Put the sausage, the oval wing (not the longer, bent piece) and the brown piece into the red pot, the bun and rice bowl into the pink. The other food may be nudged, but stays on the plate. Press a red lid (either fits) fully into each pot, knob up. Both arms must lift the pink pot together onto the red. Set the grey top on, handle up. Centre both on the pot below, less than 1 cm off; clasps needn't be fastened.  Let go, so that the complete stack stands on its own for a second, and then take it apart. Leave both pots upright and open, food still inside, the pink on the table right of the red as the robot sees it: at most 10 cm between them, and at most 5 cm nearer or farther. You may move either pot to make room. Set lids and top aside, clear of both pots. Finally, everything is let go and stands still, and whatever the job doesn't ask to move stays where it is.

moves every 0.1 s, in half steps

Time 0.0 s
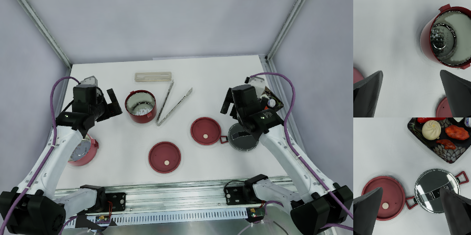C562 R560672352521565573595505469090 L428676354498570572595480523091

L504510466490524504500
L505520434480550507500
L477534403471570513484
L448540385469582517484
L428546382467588522473
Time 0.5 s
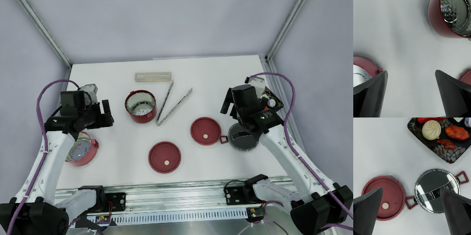C562 R560672352521565573595505469090 L421680343509579561599488500073

L430550386467596526484
L443550399471596527476
L450548409475592525486
L460546424481574517483
L465546432485558511492
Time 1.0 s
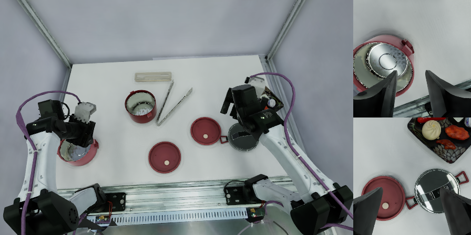C562 R560672352521565573595505469090 L406689326517590540591501458043

L481546445488538503493
L494540456490524500500
L505524472494514496500
L509512484498508494500
L508500492500504494500
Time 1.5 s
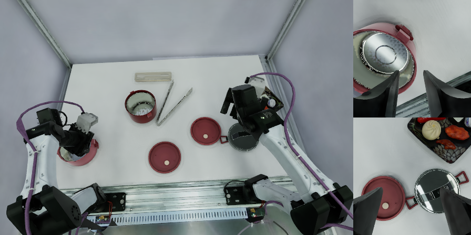C562 R560672352521565573595505469090 L403695320519593533585501447039

L508498494500502494500
L510498494500502492500
L510498494500502492500
L510498494500502494500
L508500494
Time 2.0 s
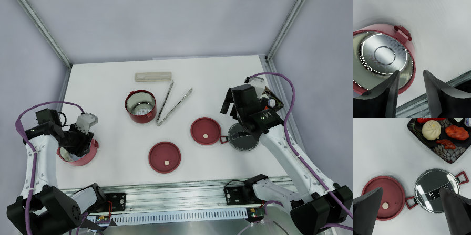C562 R560672352521565573595505469090 L404695320521592533584500446039

L506500496
L504500496
hold
hold
hold
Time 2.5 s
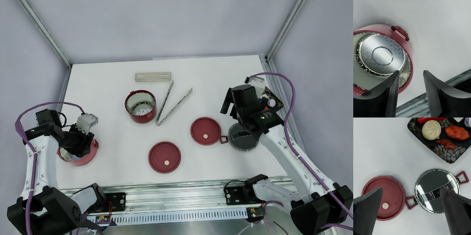C562 R560672352521565573595505469090 L405694320522592533584499446039

hold
L490514502504500502500
L482528503508502504500
L480546499506500504500
L482552499506500502500
L488546503
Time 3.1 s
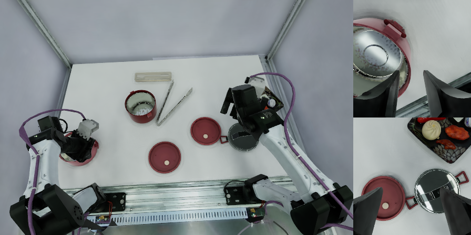C562 R560672352521565573595505469090 L404702316523592531585497447039

L492538506504500502500
L493524512
L493514514
L493508514
L495504512
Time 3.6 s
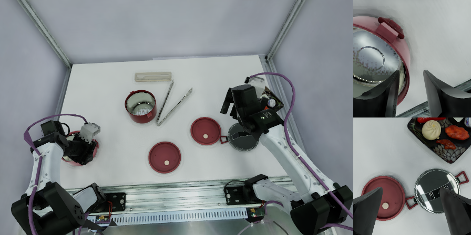C562 R560672352521565573595505469090 L404706315523592532585498447039

L495502512
L496502510
L498502508
L498502504
hold
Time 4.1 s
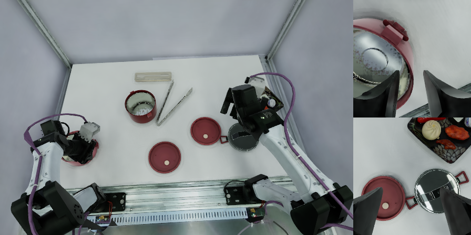C562 R560672352521565573595505469090 L403707317522592533585499447039

hold
hold
hold
L500500500498500498462
L500500498498500498462
L500500500500500500476
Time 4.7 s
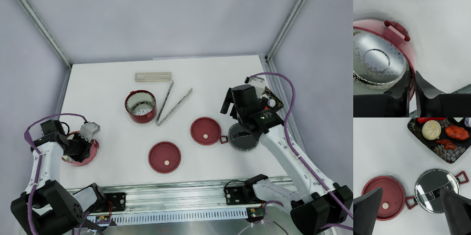C562 R560672352521565573595505469090 L403707317522592533584500446008

L502500498498500498493
L502500498498500498493
L502500498498500498493
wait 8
L511478483492498496493
L520458467484496491493
L515424479488488493493
L506394494494480498492
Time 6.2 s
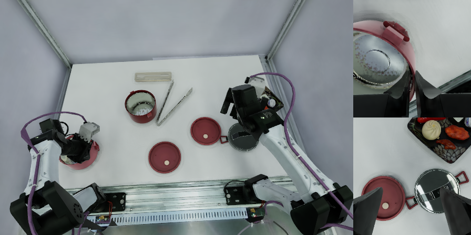C562 R560672352521565573595505469090 L405703314525593527585492448008

L523386523506480504493
L546386542513484511493
L580414542511488511493
L594434539510486508493
L598454539510482506493
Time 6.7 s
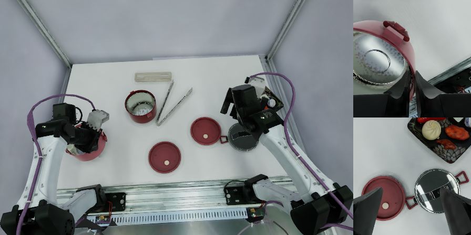C562 R560672352521565573595505469090 L420689319524593528585494447008

L598462547514478507493
L607462561520478505493
L618462576526480503493
L634472587528484499493
L646480591530486495493
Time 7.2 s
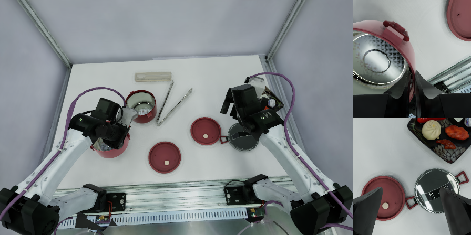C562 R560672352521565573595505469090 L446689322522594525583495445008

L630504585528488493493
L614522576528490491493
L575534564526488493493
L543546554524488495493
L514552537518488499493
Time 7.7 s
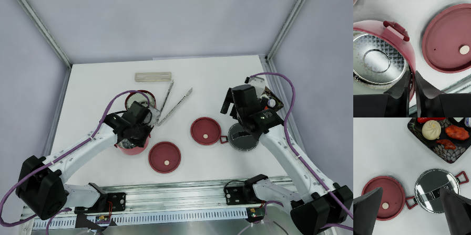C562 R560672352521565573595505469090 L463700327523593527583495444008

L499552528514490501493
L499532526516492501493
L499518530516494501493
L501506526516496501493
L501502522512496501493
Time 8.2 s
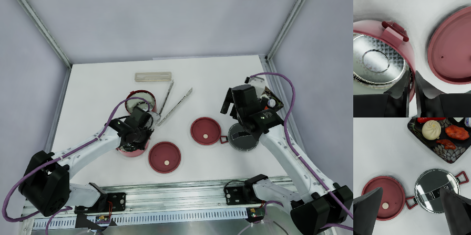C562 R560672352521565573595505469090 L462707328521593529584498446009

L501500518510496500493
L499498518510496500493
L499498518510496500493
L499498516510496500493
L501498516508496500527
L501498514508498500527
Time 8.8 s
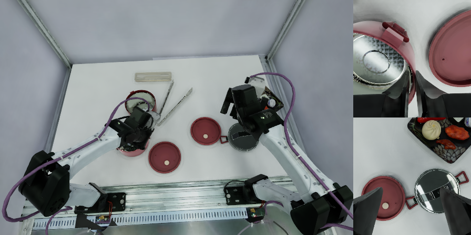C562 R560672352521565573595505469090 L462707329521593532585499447022

L499498512506498500523
L500498504
hold
L498498496
L498500496
L498500496
L498500494
L498500496
L498500496
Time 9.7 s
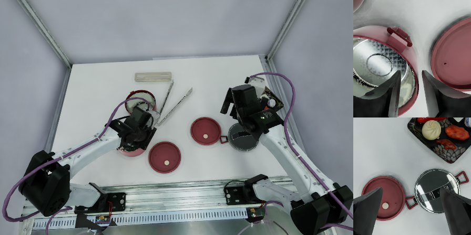C562 R560672352521565573595505469090 L462707330521592534585500447034

L498498496
hold
hold
hold
L502498502
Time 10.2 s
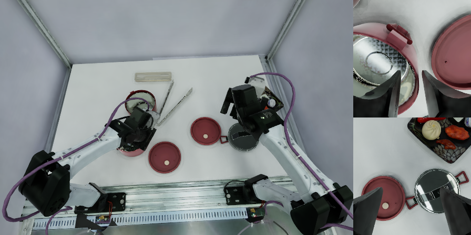C562 R560672352521565573595505469090 L462707330520592533585500447034

L504496502
L502496502
L502496502
L502496504
L502496502
L502496502
L502496502
L502498504
L502498502
L502498502
L502498502
L502498502
L502498502
L502498502
L502498502
L502498502
R506508510492496502500 L493478490496500504500
R511518519486492503500 L483460477490500507500
R534538540468500506500 L489428487494502504500
R549552554456506508500 L494406498498502500500
R555558565445512509494 L478396535506494496500
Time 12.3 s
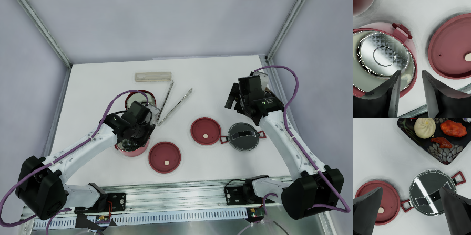C562 R568678359523576561593502462089 L462695331521591534585500448034

R551564561439512511494 L461396564512486493500
R545560552439510515492 L429408593516472493500
R544556544439510515500 L415420604518466493500
R540550540443510517495 L411428608518466493500
R540548538447510515500 L412436614520466495500
